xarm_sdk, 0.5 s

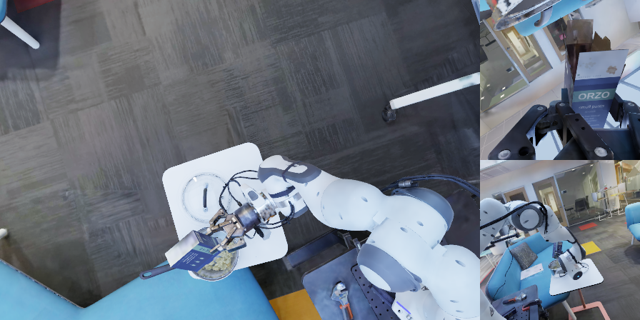R 444 471 207, -8 99 10, -87 -12 47, 44. Camera 555 303 1391, 5 -3 -100, -49 -87 0
arm.set_servo_cartesian([443.9, 471.2, 207.5, 78.6, 61.2, 174.7])
arm.set_gripper_position(439)

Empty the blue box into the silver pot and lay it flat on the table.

arm.set_servo_cartesian([446.0, 469.8, 208.3, 78.6, 60.7, 174.6])
arm.set_gripper_position(429)
